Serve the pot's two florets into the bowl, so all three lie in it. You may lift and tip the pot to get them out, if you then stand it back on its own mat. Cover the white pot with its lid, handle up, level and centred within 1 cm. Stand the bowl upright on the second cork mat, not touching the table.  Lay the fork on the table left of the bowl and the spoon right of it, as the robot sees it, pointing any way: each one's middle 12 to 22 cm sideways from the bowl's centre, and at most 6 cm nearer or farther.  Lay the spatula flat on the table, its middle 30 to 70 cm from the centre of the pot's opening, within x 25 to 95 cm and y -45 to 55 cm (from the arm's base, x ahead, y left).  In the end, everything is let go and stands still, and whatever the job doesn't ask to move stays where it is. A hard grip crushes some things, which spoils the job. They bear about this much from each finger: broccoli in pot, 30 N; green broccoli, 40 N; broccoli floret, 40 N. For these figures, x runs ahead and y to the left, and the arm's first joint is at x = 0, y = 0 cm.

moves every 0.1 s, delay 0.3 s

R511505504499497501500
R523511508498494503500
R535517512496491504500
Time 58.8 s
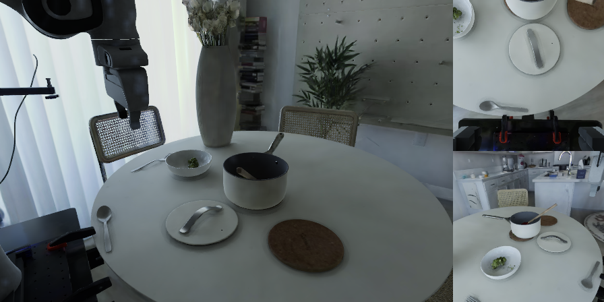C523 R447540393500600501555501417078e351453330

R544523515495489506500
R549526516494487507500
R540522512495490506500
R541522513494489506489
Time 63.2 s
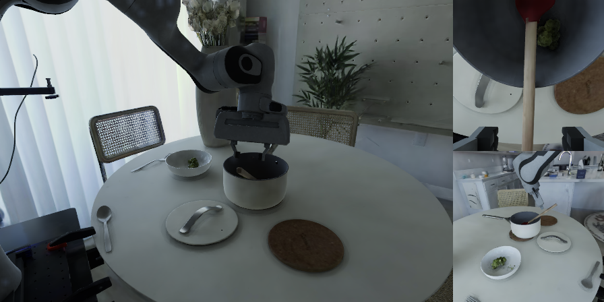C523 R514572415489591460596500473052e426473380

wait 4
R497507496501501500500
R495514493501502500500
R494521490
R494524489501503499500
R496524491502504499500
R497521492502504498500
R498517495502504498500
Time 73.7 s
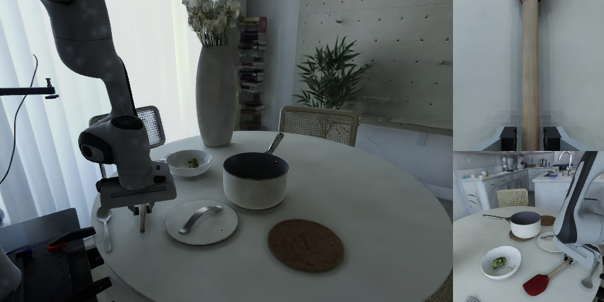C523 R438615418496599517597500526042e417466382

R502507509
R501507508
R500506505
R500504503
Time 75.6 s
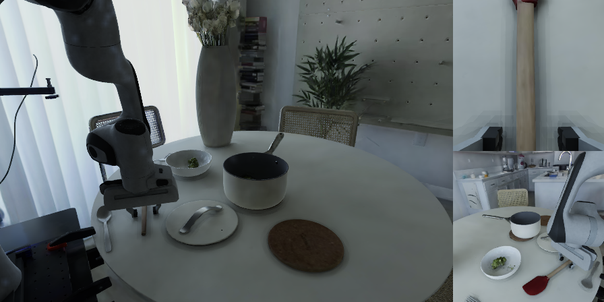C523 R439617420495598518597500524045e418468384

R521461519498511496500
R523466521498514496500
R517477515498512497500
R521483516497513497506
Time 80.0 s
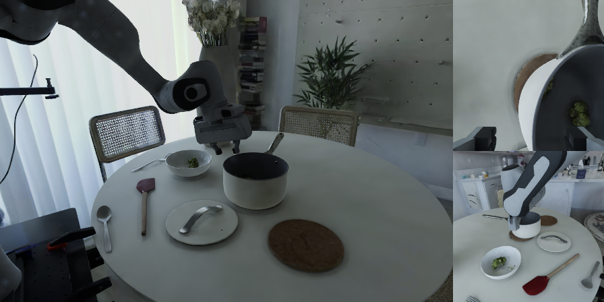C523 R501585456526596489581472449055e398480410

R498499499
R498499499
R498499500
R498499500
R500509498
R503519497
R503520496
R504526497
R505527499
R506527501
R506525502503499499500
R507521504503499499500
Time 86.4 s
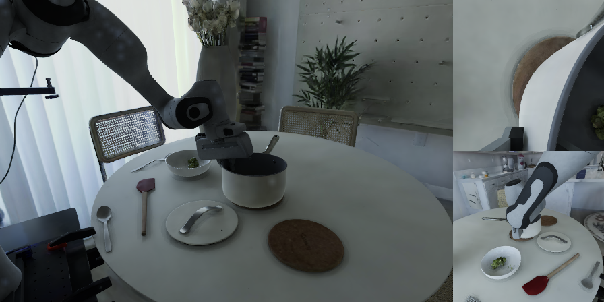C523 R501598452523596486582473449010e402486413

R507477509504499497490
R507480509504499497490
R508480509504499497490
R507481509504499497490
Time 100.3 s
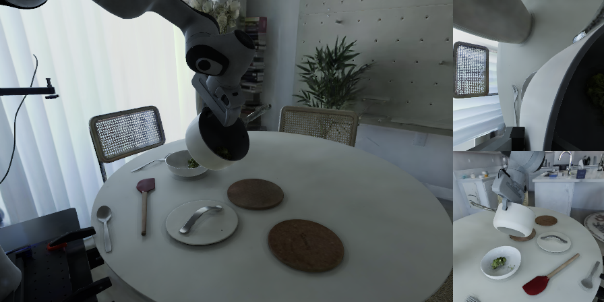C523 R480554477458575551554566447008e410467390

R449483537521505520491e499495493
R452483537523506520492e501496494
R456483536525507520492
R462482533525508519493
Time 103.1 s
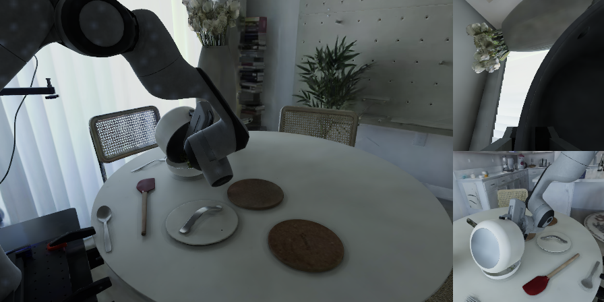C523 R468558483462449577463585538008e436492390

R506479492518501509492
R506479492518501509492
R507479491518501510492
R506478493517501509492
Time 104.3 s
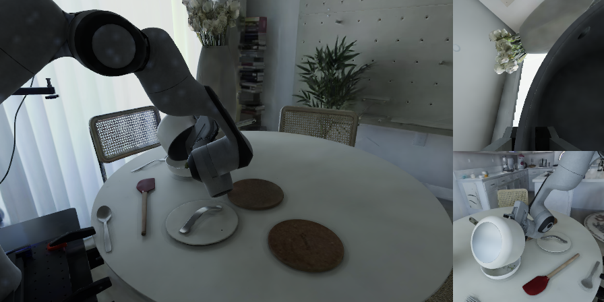C523 R472557479469434569457574551008e441499389

R500497497
hold
hold
hold
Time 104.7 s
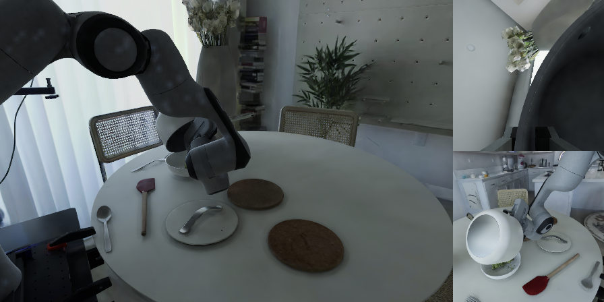C523 R472553479471428563455569557008e441499388

hold
R498500501
R498500501
R498500501
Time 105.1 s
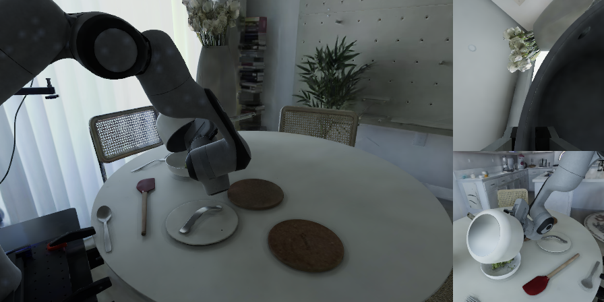C523 R472553478472428563455568557008e441499388

R498500501
R498500501
R498500501
R495491506497499497491
R491482510494499495491
R485475519488500491491
R479470526483500487491
R473471530478500483491
R470475530476500481491
R470480526474500480492
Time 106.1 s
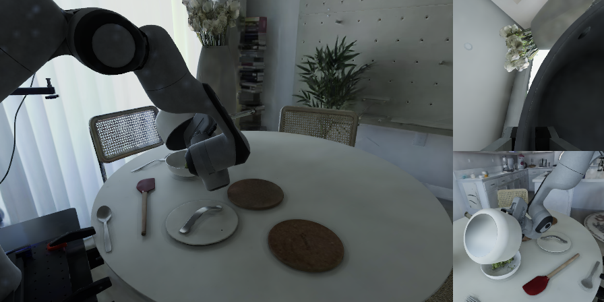C523 R470550483468433567457573553008e438495389

R472485522474501480492
R476489518474501480492
R479491516474501480492
R483494513475501480492
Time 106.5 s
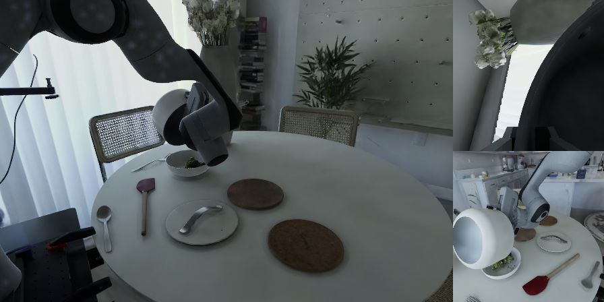C523 R461543495458454578470588536008e429483390

R486495511475501480492
R493496505476501479492
R498497500476501479492
R506496493476500478492
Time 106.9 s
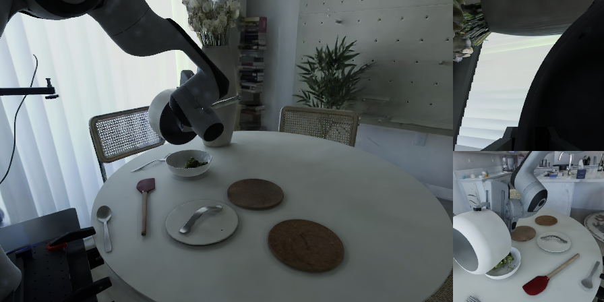C523 R454542503451481585485598514008e419474390

R513495488476500478492
R520494481477499478492
R526493476478499477492
R533493471480498476493
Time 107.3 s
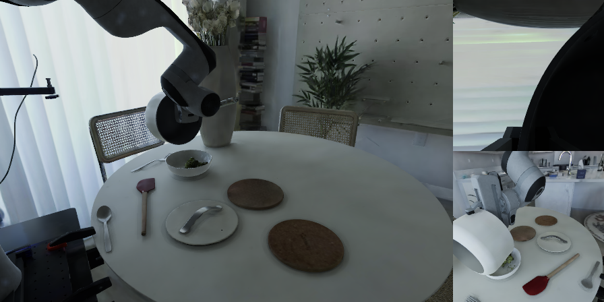C523 R450543505447508585502600492007e412468389

R538494467480498475493
R543494463482497474494
R545495461483497474494
R547497461484496474494
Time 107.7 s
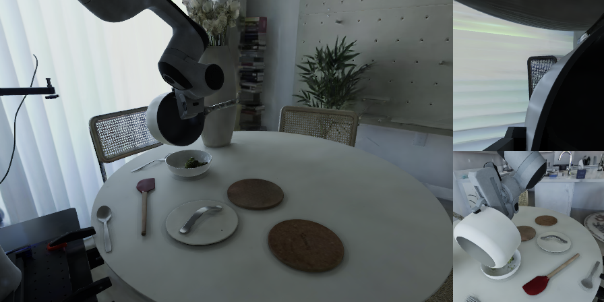C523 R453543498446535577521594473006e409464386

R547500462485496474494
R546508465487496475494
R545515469488496476494
R545520471489496476494
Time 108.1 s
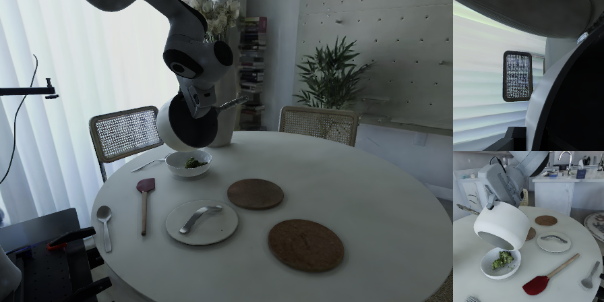C523 R462545487449556565541582461006e408462384

R545524473489495476494
R547528474490494474494
R549529475490493474494
R550530476490492472493
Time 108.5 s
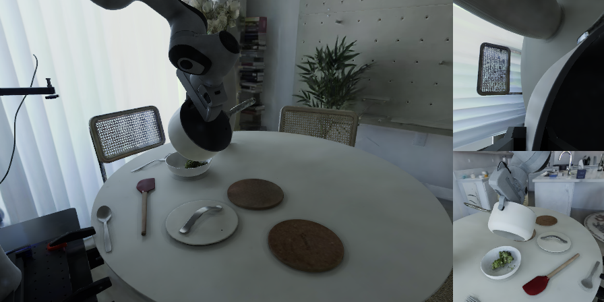C523 R469552478455571554555570454006e408463384

R551529477489491472493
R551528479489490471492e506510511
R553527481488490470491e506511512
R554526482488490469491
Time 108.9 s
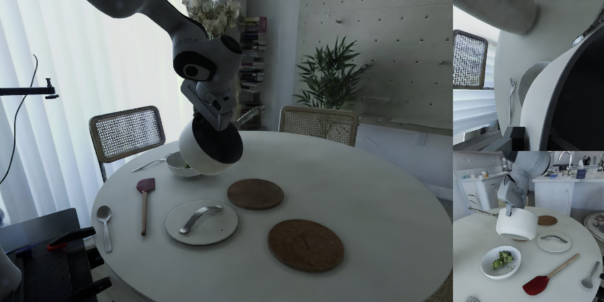C523 R477563471464583542569554451008e410465386

R554525484487490468491
R552524486487490468491
R551523487486491468491
R542512492490493474491
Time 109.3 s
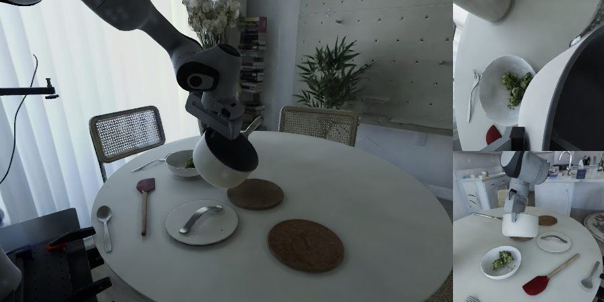C523 R486575465479594528581532451009e411468390

R540509493491494474491
R538506494491495475491
R537506493491495475491
R535506493492496476491
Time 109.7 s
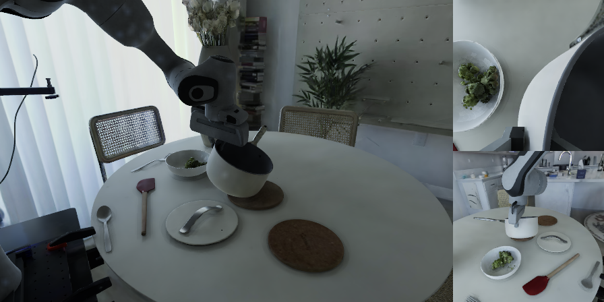C523 R492584462495599515588511454009e412473396

R532504494493496477491
R529502494493496478491
R527499494494496480491
R526498494495495481491
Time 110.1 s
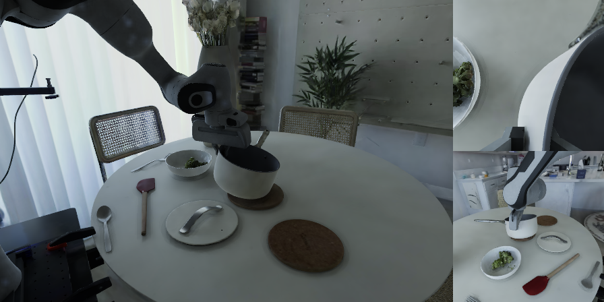C523 R496589461509599507589495455009e410476401

R525494494496495484491
R525494494496495484491
R525494494495496483491
R525495494495496482491
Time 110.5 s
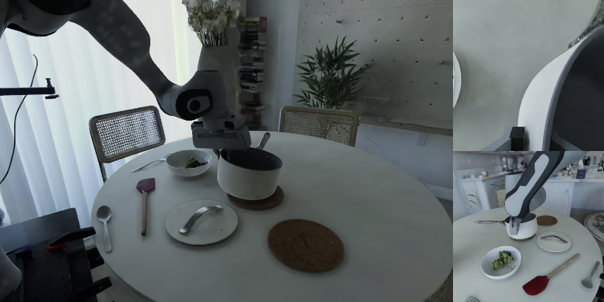C523 R497593461517599502589485457009e408479404

R523493495496496484491
R522490497498495486491
R521488497499495488491
R522487496499495489491
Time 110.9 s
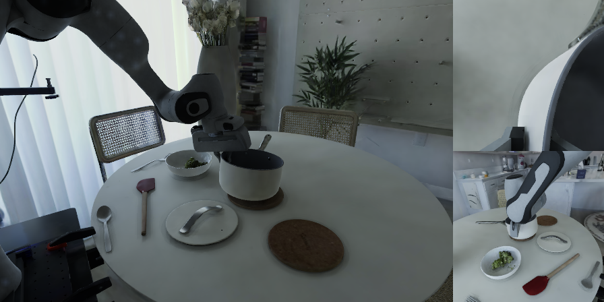C523 R499595460523597498588478457009e407481407

R521487496499495489491
R521487496499495489491
R519487497500495490490
R514488500501496493490
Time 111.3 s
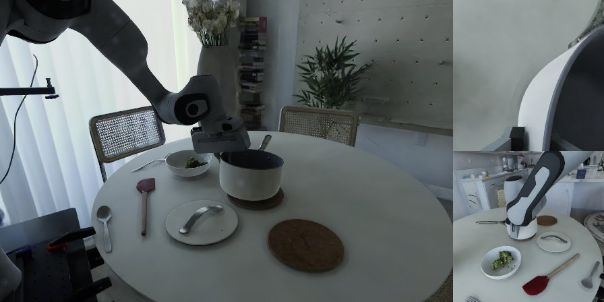C523 R499595460524597497587477457009e406481408

R508490503501497496490
R503493504
R500495504
R499497503
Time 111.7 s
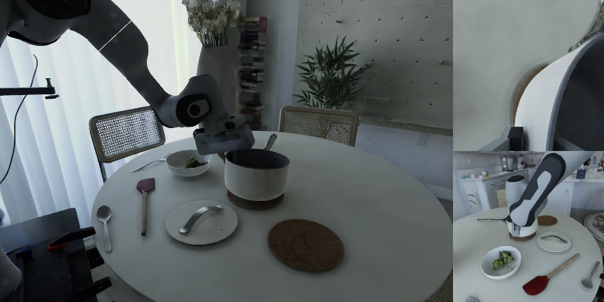C523 R504593458532595497587469460011e405482408

R500497501
R501497500
R501497499
R501498500
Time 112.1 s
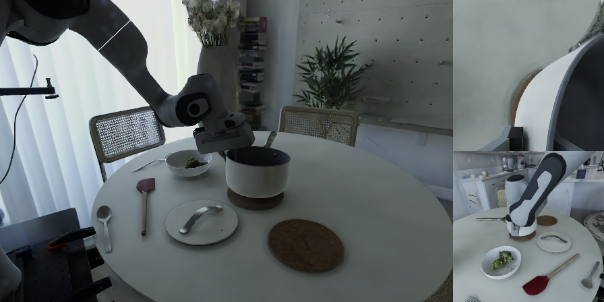C523 R503592459533594497587469461011e405482408

hold
hold
hold
hold
hold
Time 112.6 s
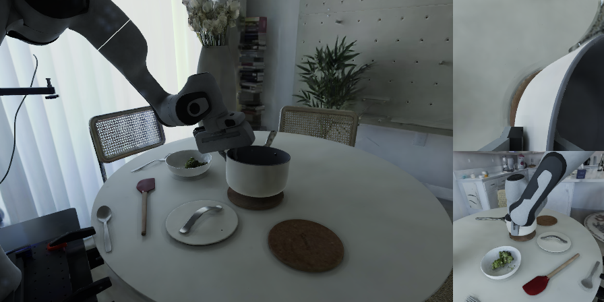C523 R504592459533594498587469462011e405481408

hold
hold
hold
hold
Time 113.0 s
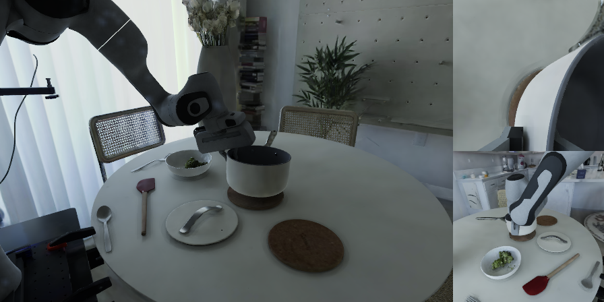C523 R504592459533594498587469462011e405481408

hold
hold
hold
hold
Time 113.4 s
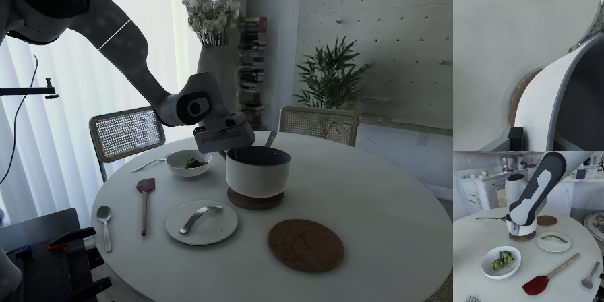C523 R504592459532595497587469462011e405481408

hold
R501501500503500498490
R501501500506500497490
R501502500508500496490
R501503499510499495490
R499505497507499496490
R498507496505500497490
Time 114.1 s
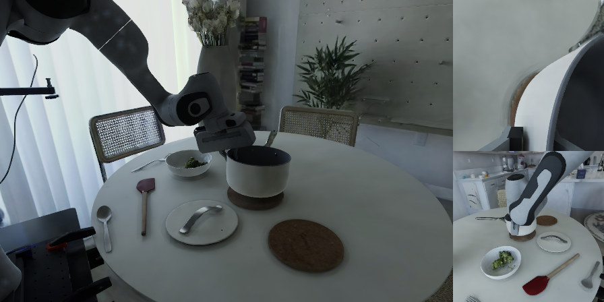C523 R505592460533594500587469461011e406481407

R497507496503500498490
R497508498503500498490
R498508498
R499509498
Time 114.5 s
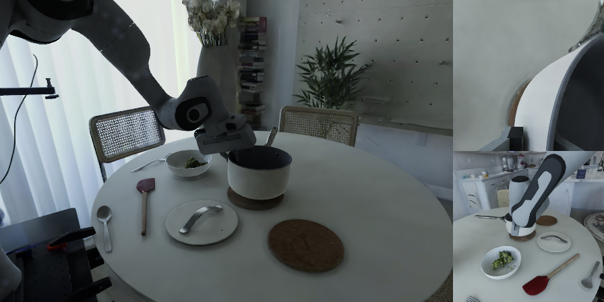C523 R505594459535594505586470459011e408482407

R499509498
R500509498
R500508498501500498514
R501507498
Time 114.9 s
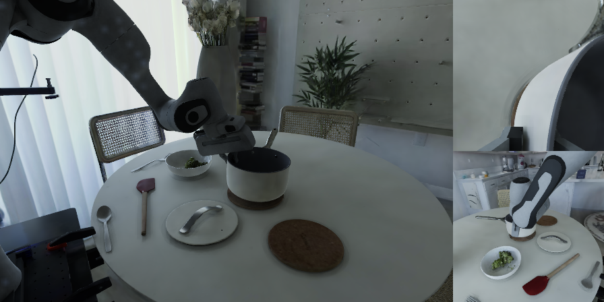C523 R504595459534594506586471459011e408482407

R501507498
R498513494499500499489
R494520492498501500488
R494523491498501501495
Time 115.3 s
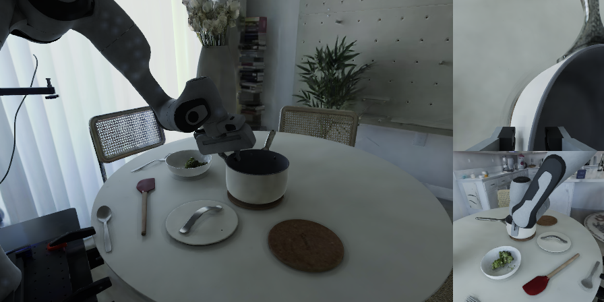C523 R506591461537593508586470459025e408481406

R494522493
R494520494
R495517496
R496512499499500500540
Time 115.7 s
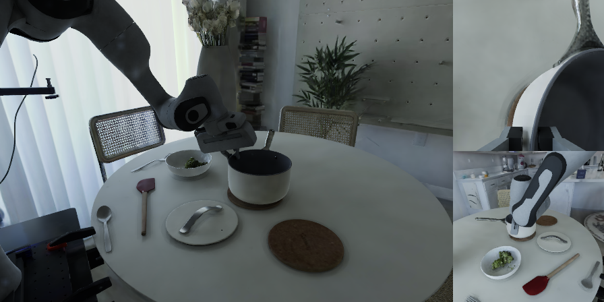C523 R506592460537593508586469459012e408481406

R499503503500500499540
R500496505501500499529
R501493505501500500508
R502493503
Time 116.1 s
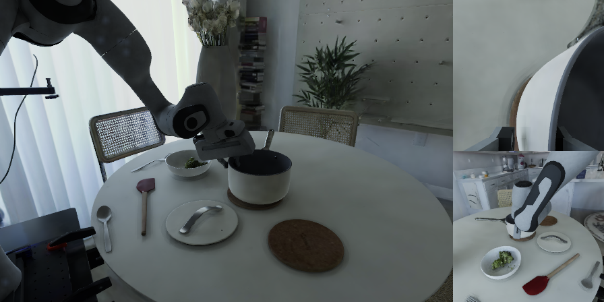C523 R504598458536593506586469459047e408483408

R502494501
R501495500
R500497498
R500498498
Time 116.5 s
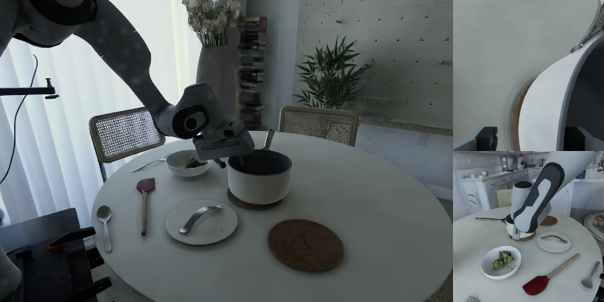C523 R504597459537593507586469459053e408484408

R499499498
R499500498
R499500498
hold
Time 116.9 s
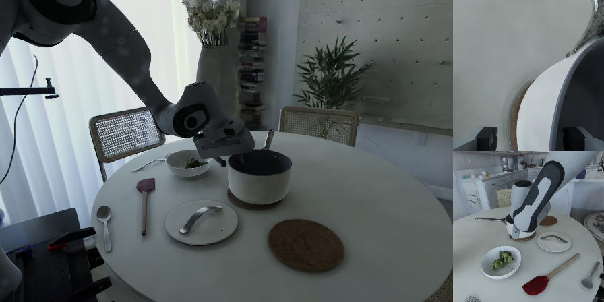C523 R505596460537593507586469459053e408483408

hold
hold
hold
hold
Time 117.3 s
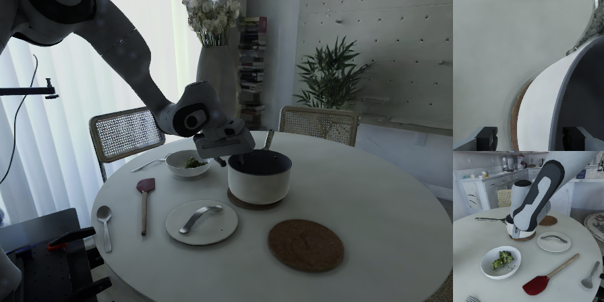C523 R504596459536593507586469459053e408482407

R498489500
R496478500
R493467494
R488460486
R483465472
R480473461
R477485453
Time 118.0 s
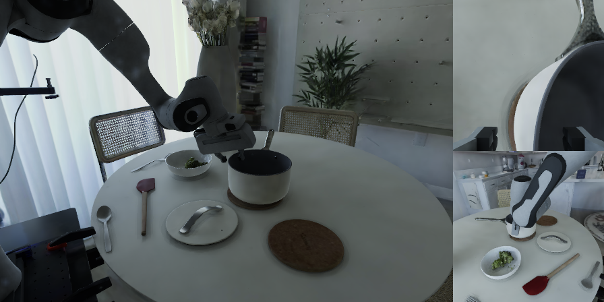C523 R505589459536593507585470458053e406479405

R477494449
R481498463
R481503465500498498500
R480505465500497497500
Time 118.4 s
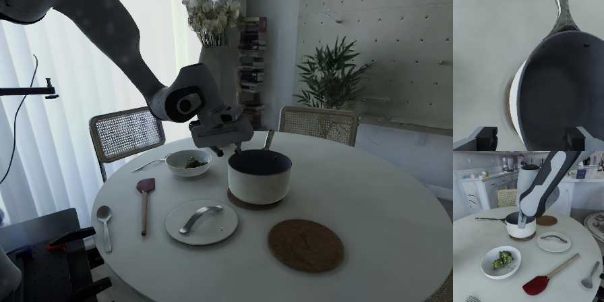C523 R501583447535594506586471457053e403471399

R479509461500499499496
R478512458500500501500
R478514458499504507500
R479514459499507512500
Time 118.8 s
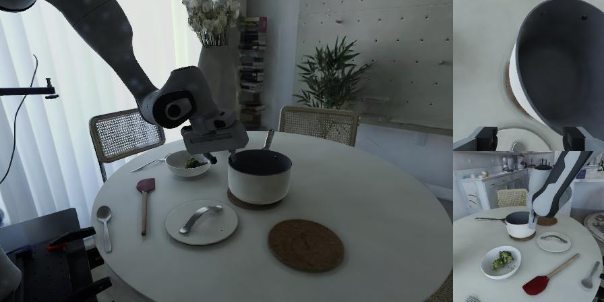C523 R496586436534594505586471457053e402466394

R480515463500510516500
R481513468500510517500
R486509478501508513500
R488508483502506511500e510495485
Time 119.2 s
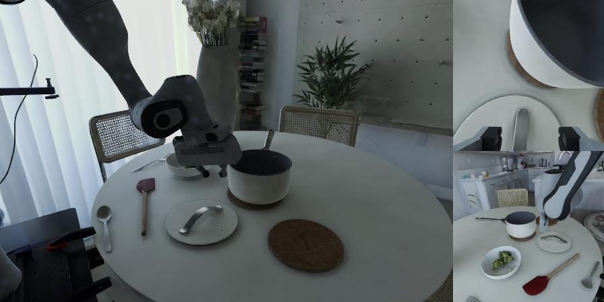C523 R489591423524597500585479452046e403464390

R489507487502505509500e509496487
R489507488502505509500
R491506489502504507500
R494503494502503505500
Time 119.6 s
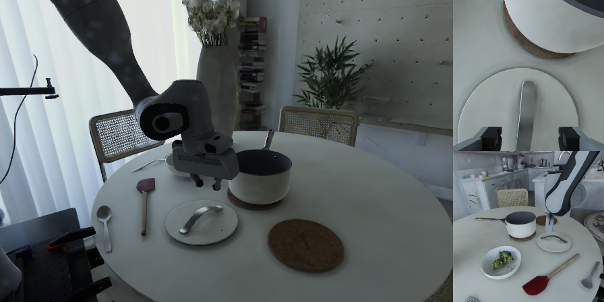C523 R486595416511599498583490445046e406463386

R495503496502502503500
R495503496501502503500
R495504495501502503500
R495504494501502504500
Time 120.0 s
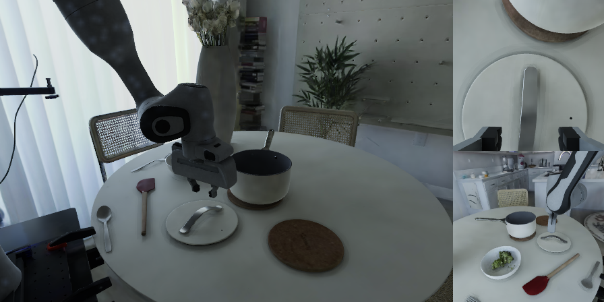C523 R484597413505600499581495442046e407463384

R495504493502502504500
R497503496502501503500
R498501498
hold
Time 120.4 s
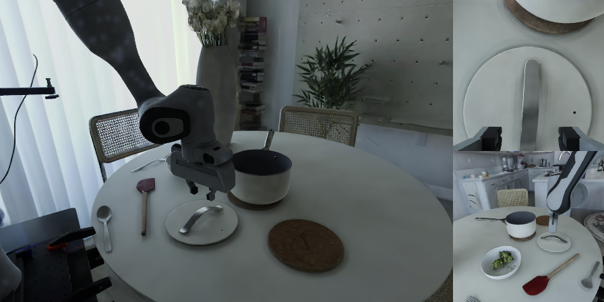C523 R482598411501600498580498440046e408463384

hold
hold
hold
hold
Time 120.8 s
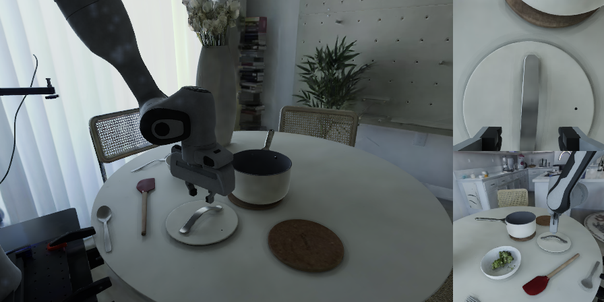C523 R482598410500600499580500440046e409463383

hold
hold
hold
hold
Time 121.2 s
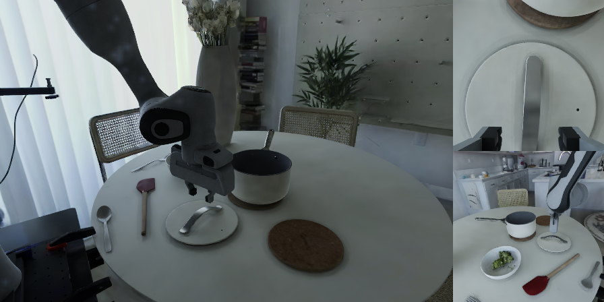C523 R482598410499600500580501440046e409462383

hold
R501510500500502499500
R501518500
R501525499499503499500
R503529499499503498500
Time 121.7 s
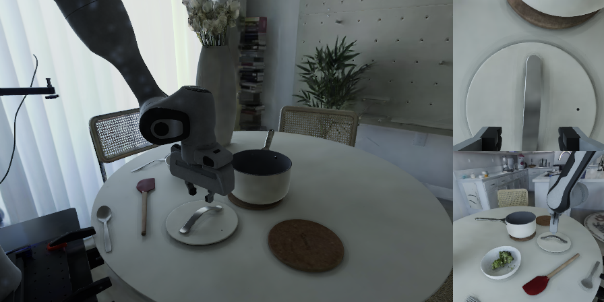C523 R481598410499600500579501439046e409463383

R505530499498503498500
R506527500498502498500
R507522500
R509519502
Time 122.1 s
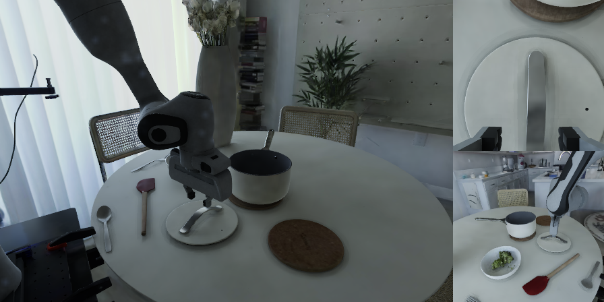C523 R480603410498600502577502437046e411464385

R510518502
R510518503499501498500
R509518502
R509517502
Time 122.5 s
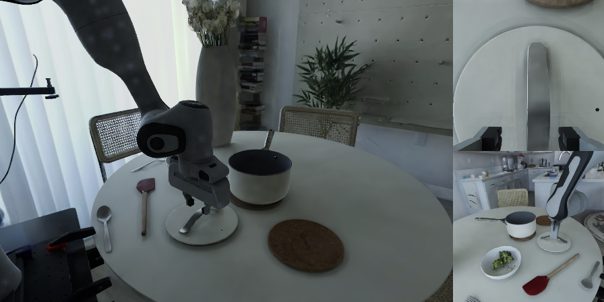C523 R479607410498600501577502436046e413467387

R509514503
R509511503
R509509503
R509508503
